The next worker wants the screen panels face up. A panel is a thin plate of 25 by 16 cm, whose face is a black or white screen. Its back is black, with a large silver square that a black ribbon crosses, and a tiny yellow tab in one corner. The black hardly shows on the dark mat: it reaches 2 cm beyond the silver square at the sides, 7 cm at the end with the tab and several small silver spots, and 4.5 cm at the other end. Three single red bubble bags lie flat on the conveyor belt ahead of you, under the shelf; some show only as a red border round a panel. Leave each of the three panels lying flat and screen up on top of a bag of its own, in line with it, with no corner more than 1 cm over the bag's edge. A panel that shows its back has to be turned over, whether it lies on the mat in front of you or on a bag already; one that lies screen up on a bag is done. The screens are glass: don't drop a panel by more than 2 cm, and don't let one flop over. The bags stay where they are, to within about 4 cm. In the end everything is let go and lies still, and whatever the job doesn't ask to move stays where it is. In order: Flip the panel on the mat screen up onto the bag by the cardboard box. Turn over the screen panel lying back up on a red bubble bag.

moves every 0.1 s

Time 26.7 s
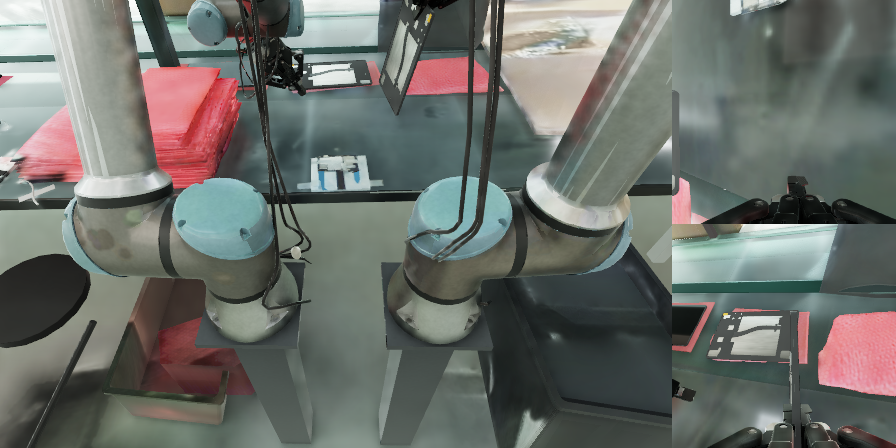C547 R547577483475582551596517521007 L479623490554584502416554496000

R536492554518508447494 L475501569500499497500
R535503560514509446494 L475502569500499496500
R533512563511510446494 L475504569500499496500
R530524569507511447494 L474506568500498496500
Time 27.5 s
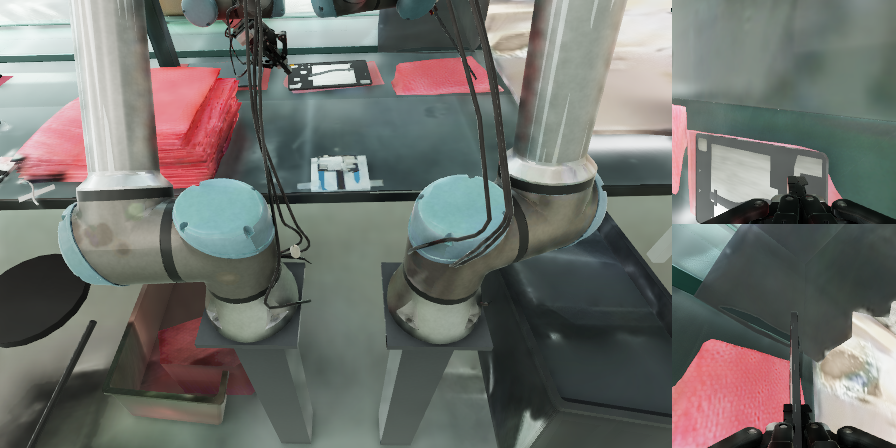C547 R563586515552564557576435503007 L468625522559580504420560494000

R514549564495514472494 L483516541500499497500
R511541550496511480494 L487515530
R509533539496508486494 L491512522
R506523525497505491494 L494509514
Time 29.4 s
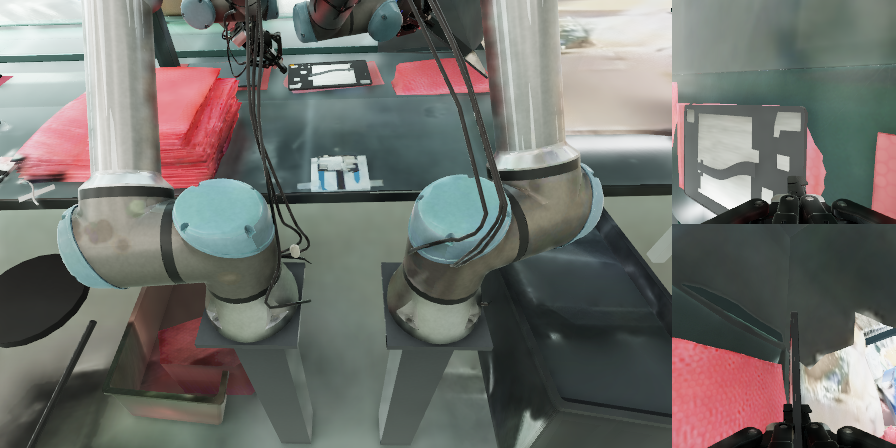C547 R567600531571553546560420499007 L464630532561579504421561494000

R499521499500500501514
R499517499500500501510
R496515499500500502540
R493515499500500503540
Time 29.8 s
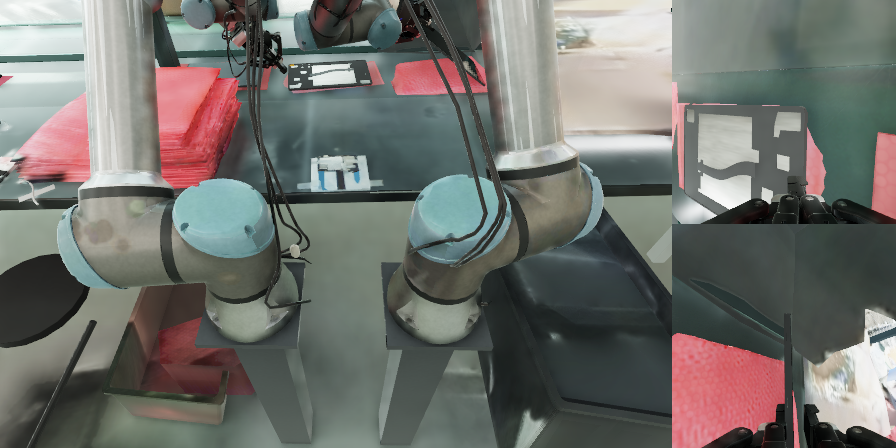C547 R566605531571553546561421499018 L464630532561579504421561494000

R487521499500500506535
R481527500500500509535
R478532500500500511520
R476535500500500512506
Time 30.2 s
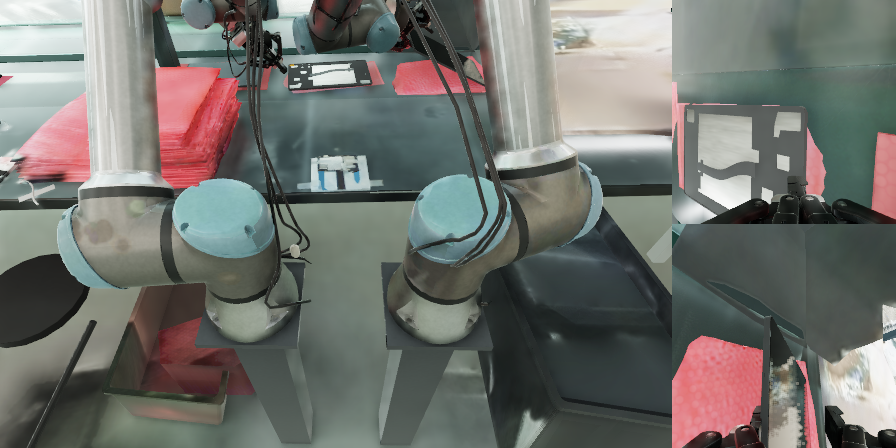C547 R563610531567558546566425499053 L464630532561579504421561494000

R478536499500499512500
R479537499500499512500
R482536499500499511500
R484535499500500511500
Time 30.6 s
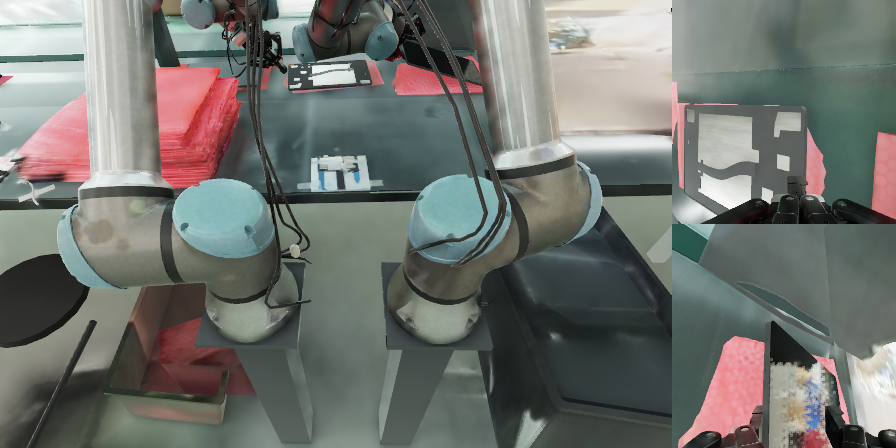C547 R558619531561564547573431499053 L464629532561579504421561494000

R486532499499500508500
R488530499499500506500
R491526499499500504500
R492523499
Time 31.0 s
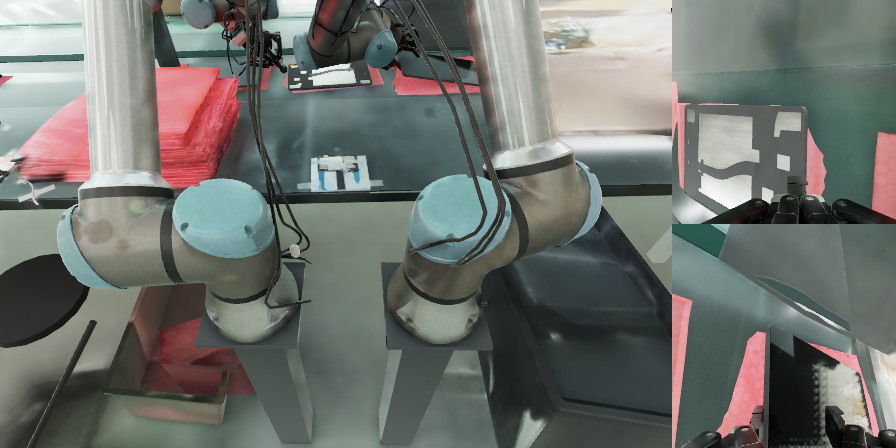C547 R555626531557567546577436499053 L464629532561579504421561494000

R494516499
R496511499
R497507499
R498504500
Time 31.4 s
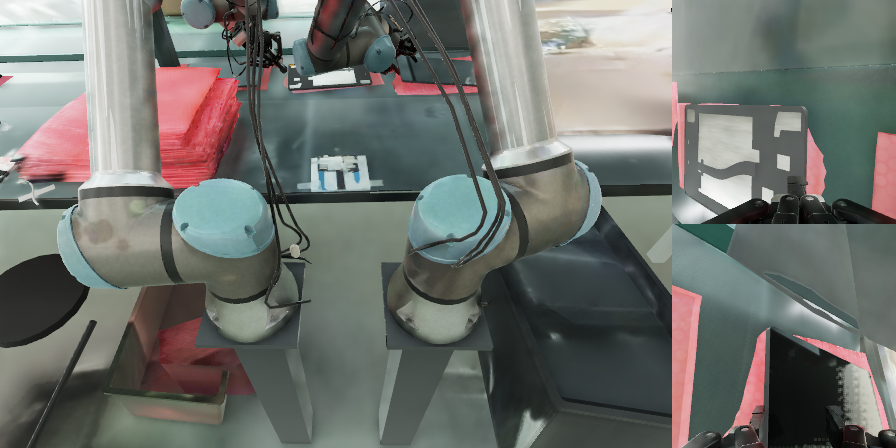C547 R554629531557568546577436499053 L464629532561579504421561494000

R498503500
R499502500
hold
hold
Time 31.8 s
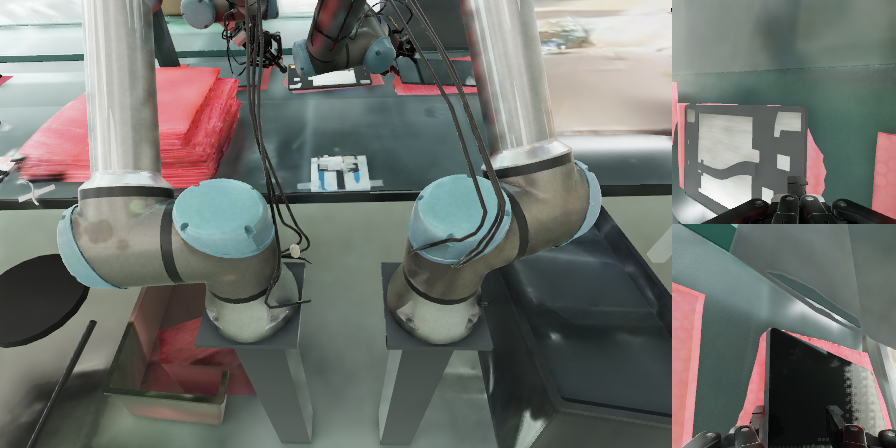C547 R554630531557568546577436499053 L464629532561579504421561494000

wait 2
R500500500
R500501500
R499502500
R499502500
R499503500
R499503500
R499503500
R500503500
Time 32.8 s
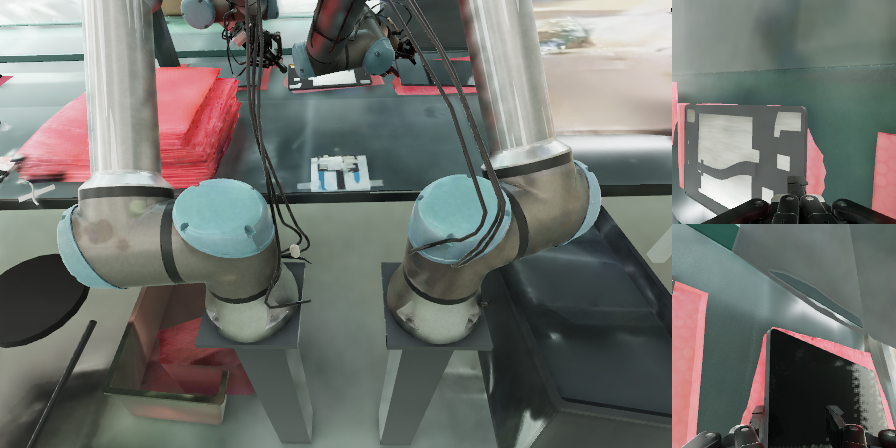C547 R553630531557568546577436499053 L464629532561579504421561494000

R500503500
R500503500
R500503500
R500502500
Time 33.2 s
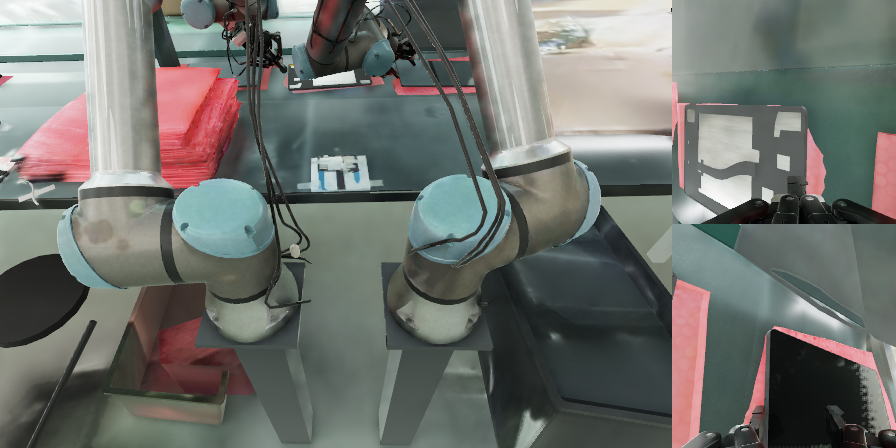C547 R553631531557568546577437499053 L464629532561579504421561494000

R500502500
R499502500
R499503500
R500502500
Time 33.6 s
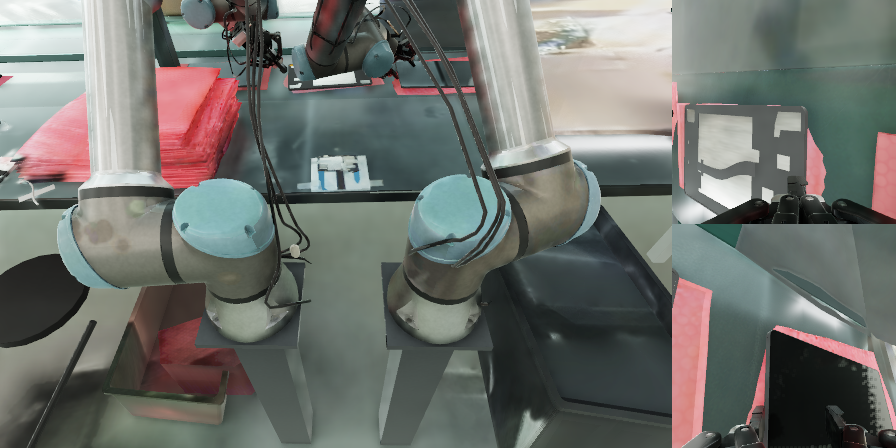C547 R553632531557568546577436499053 L464629532561579504421561494000

R500503500
R500500500
hold
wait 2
R498497500
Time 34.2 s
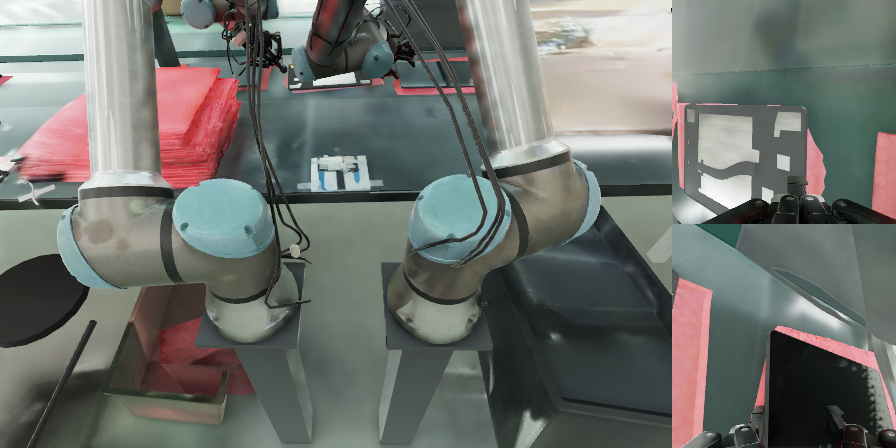C547 R553632531557568546577436499053 L464629532561579504421561494000

R496496500
R494496500
R492496500
R492496500
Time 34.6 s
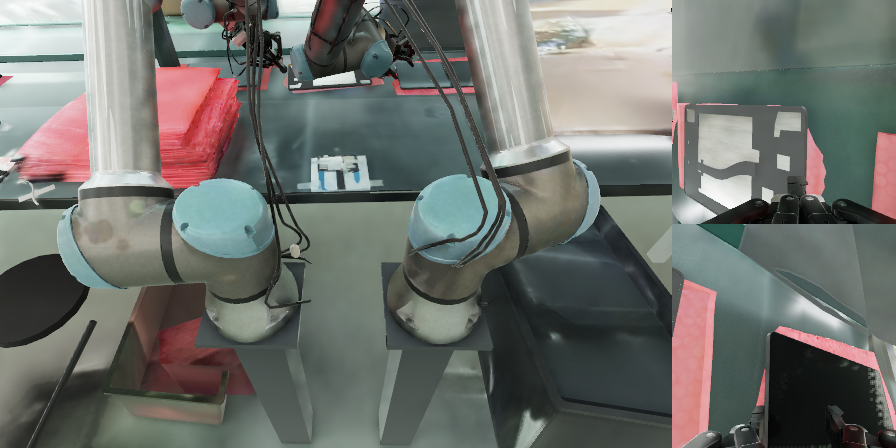C547 R552632531557568546577436499053 L464629532561579504421561494000

R493496500
R493496500
R494496501
R494495501
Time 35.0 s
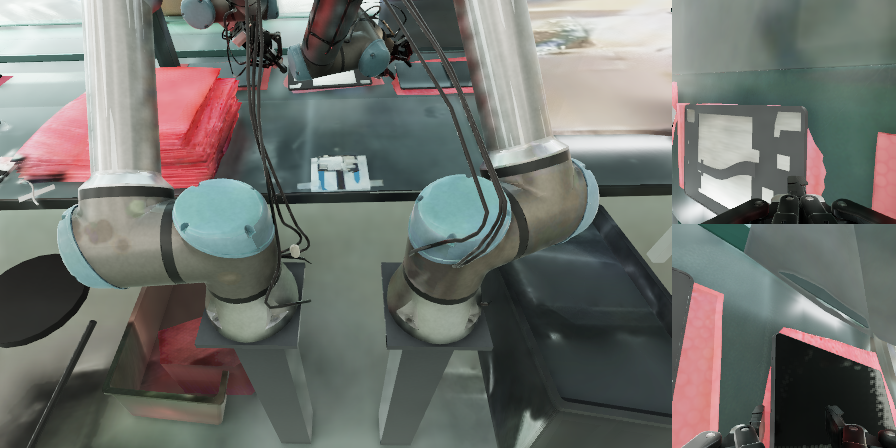C547 R550632531557568546577436499053 L464629532561579504421561494000

R495495501
R495495501
R496495501
R497496501
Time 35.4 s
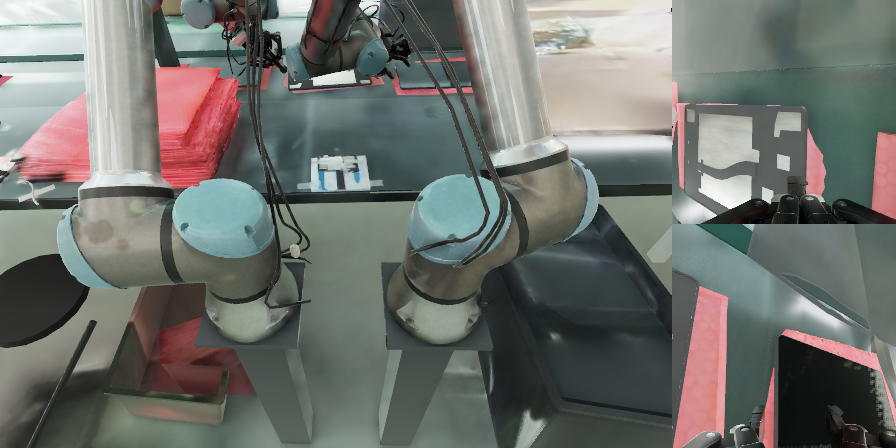C547 R549631531557568546577436499053 L464629532561579504421561494000

R495494501
R493491501
R493492501
R495492501
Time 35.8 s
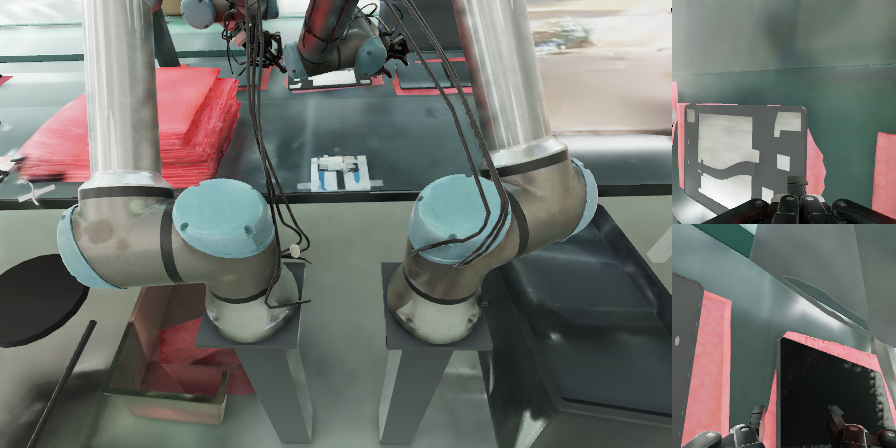C547 R548631531557568546577436499053 L464629532561579504421561494000

R497494501
R499495501
R499496501
R500496501
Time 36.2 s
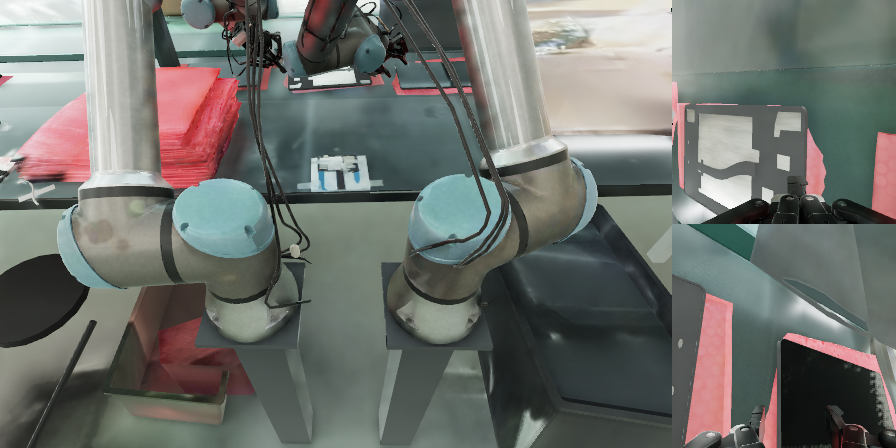C547 R547630531557568546577436499053 L464629532561579504421561494000

R500497501
R500498501
hold
hold
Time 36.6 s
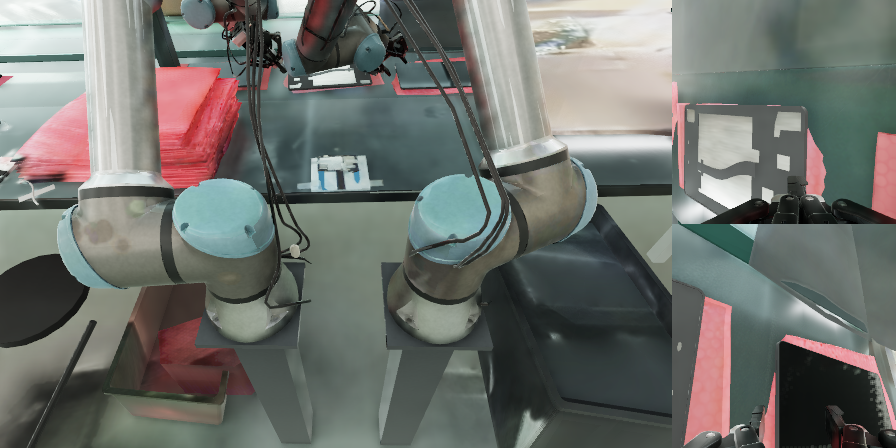C547 R547629531557568546577436499053 L464629532561579504421561494000

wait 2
R490489500502499500500
R480478501505497499500
R464476507503492509500
R451477513500488519500
R452487515494485530492
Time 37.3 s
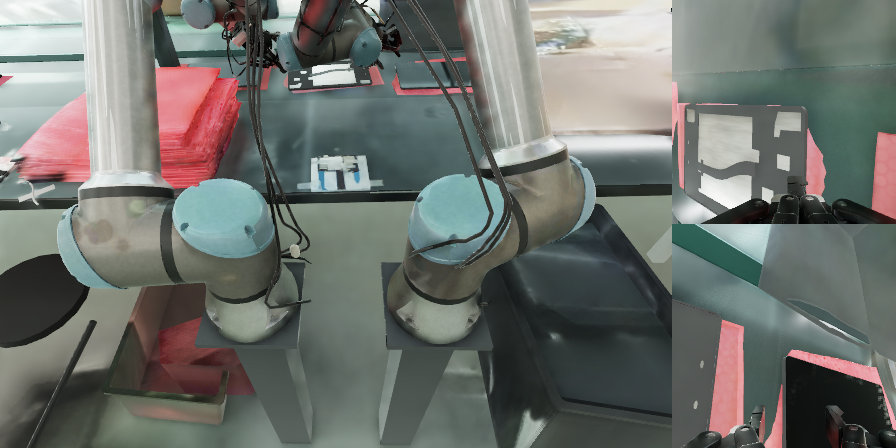C547 R540624533550570551581441502053 L464629532561579504421561494000

R455494516489484538492
R463502514481486540484
R469508510474487540484
R475514504467490536491
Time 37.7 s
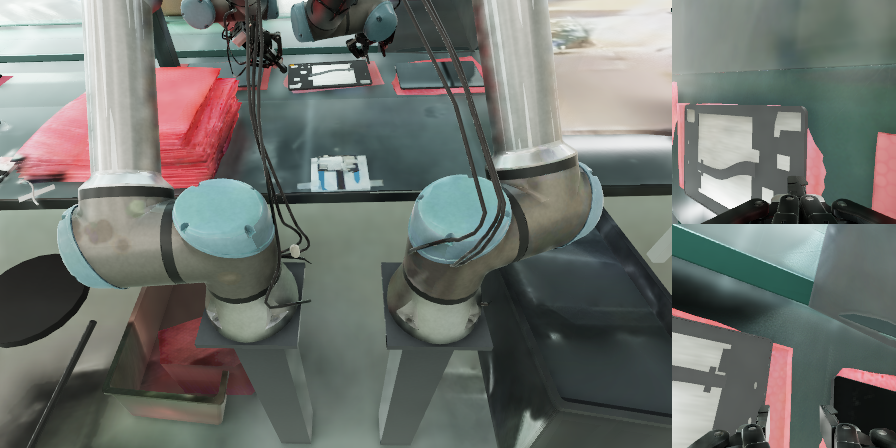C547 R530624537519588544594471518041 L464629532561579504421561494000

R479518499461492532492
R485518492460494526500
R489516488461496521500
R493511487468498515500
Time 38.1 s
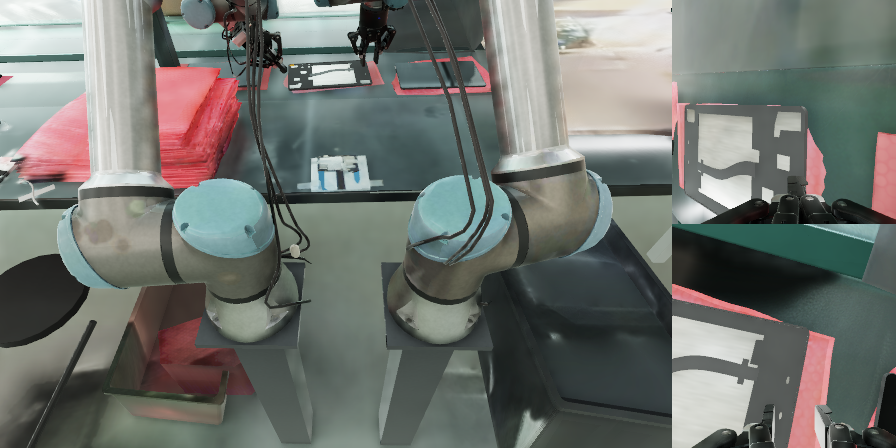C547 R526628536495599514596501528036 L464629532561579504421561494000

R496508487475499511500
R498505491483499507500
R499504494490500504500
R499503496495500502500
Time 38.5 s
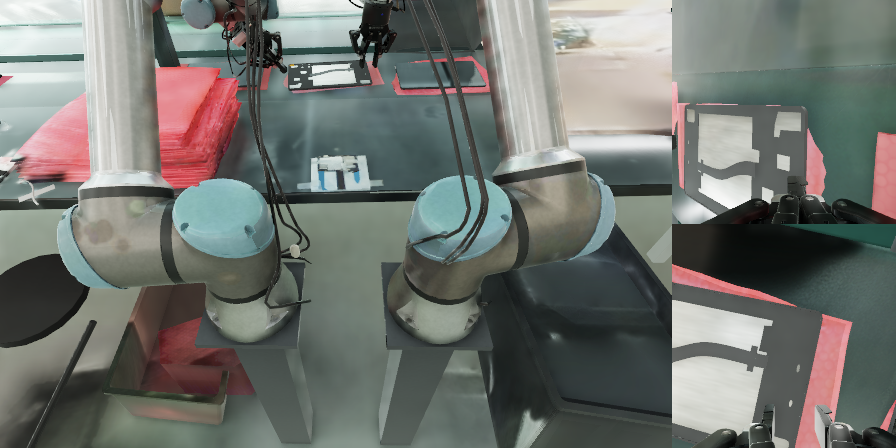C547 R525629534487599498595513528036 L464629532561579504421561494000

R500503498497500501500
R500503499
R500503499
R500502499
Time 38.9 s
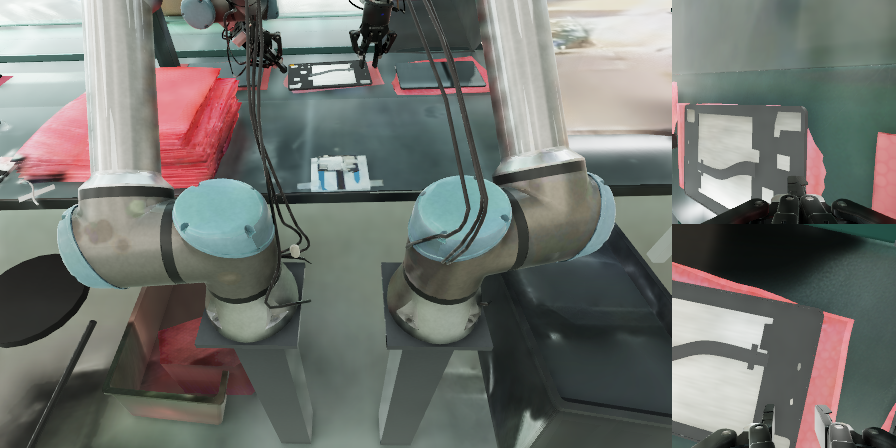C547 R525630534487599496595514528036 L464629532561579504421561494000

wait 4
R500501500 L500501500
R500502501 L500502500
R500503501 L500503501
R500504500 L500504501
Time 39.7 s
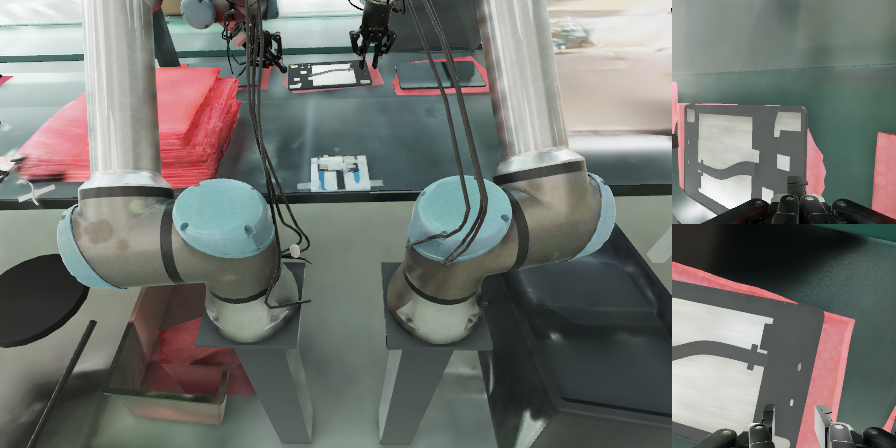C547 R525630534487599496595514528036 L464630532561579504421561494000

R500505500 L500504502
R500505500 L500504502
R500504500 L500503502500501500500
R500504500 L500503502
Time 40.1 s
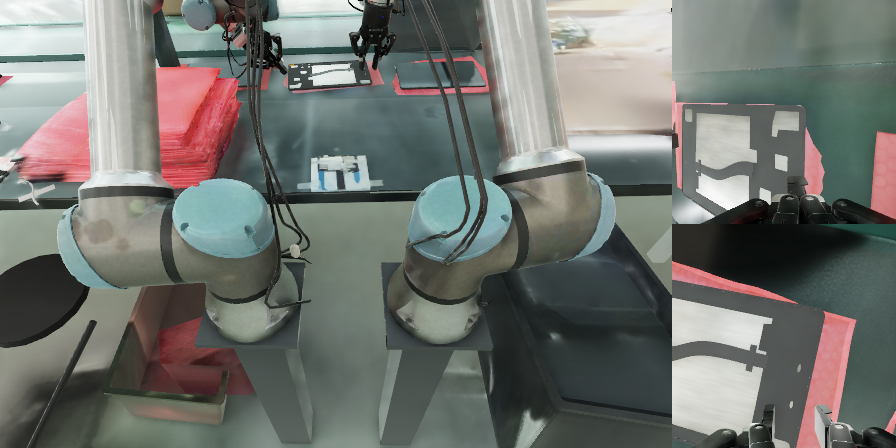C547 R525631534487599496595514528036 L464630533561579504421561494000

R500504500 L500503502
R500504500 L500503502
R500505500 L500504502
R500505500 L500504502
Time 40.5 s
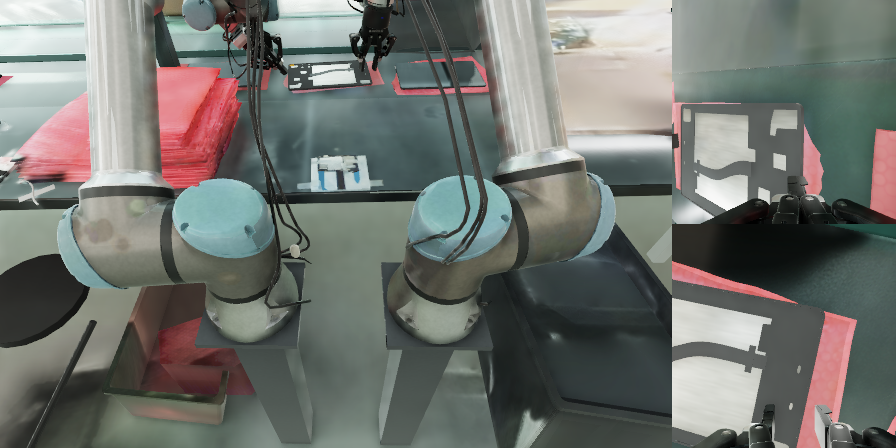C547 R525632534487599496595514528036 L464631533561579504421561494000

R501505500 L500504502
R501504500 L499503502
R501504500 L499503502
R501504500 L499503502501501500500
